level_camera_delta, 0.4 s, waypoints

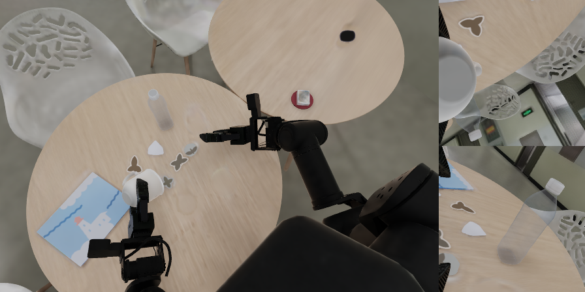R -59 808 377, -90 40 17, 43 76 48, 95. L -252 780 197, -28 30 91, 38 -84 39, 80. Camera 950, 0 92 38, 100 0 0

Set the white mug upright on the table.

R460460474463502527500 L521463593530493469486
